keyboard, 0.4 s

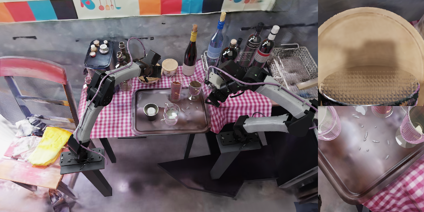R 245 850 622, -43 85 30, 56 -1 83, 89. L -54 990 896, 6 76 65, 99 2 -12, 89. Camera 1081, 0 84 55, 100 0 0

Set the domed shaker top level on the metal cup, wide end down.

L> a1 f8 w7
